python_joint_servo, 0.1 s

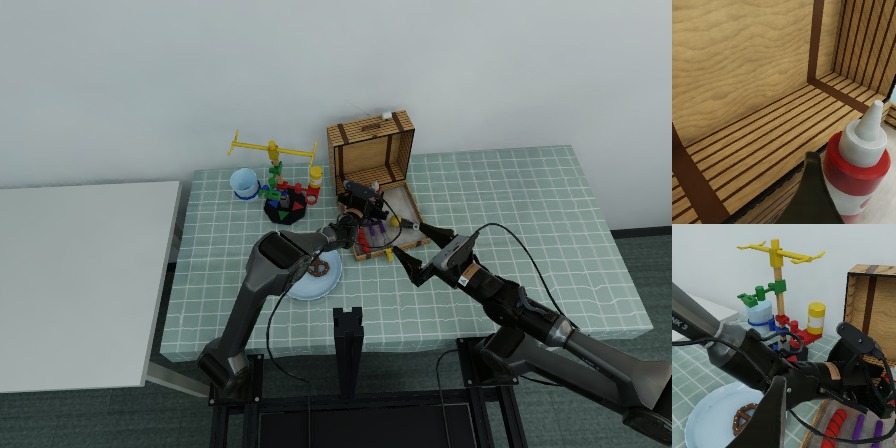R joints 43 43 -18 7 -11 -6, 205 -115 261, 76 64 -13, 63 -77 -8, 77. L joints -42 133 -77 -22 -31 12, 462 -76 63, 80 -49 -34, -52 -86 1, 47. Camera -155 49 981, 50 -1 -87, -7 -100 -2
right.servo_j([0.747, 0.743, -0.313, 0.116, -0.190, -0.109])
right.gripper.move(0.077)
left.servo_j([-0.734, 2.318, -1.351, -0.392, -0.540, 0.208])
left.gripper.move(0.047)

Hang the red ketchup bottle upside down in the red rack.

left.servo_j([-0.730, 2.343, -1.395, -0.398, -0.522, 0.232])
